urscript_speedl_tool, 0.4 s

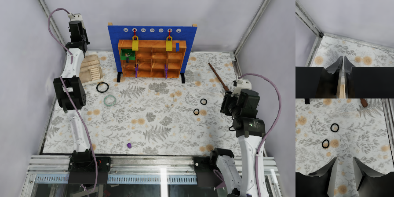R 363 757 402, 11 60 80, 99 1 -15, 30. L -373 759 824, -27 40 88, 96 7 26, 4. Camera 981, 0 87 50, 100 0 0

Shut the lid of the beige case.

speedl(in_tool([0.000, 0.000, 0.000, 0.00, 0.00, 0.00]), a=5) # right
rq_move(172) # right
speedl(in_tool([-0.083, -0.033, 0.045, 0.01, -0.11, -0.02]), a=5) # left
rq_move(246) # left
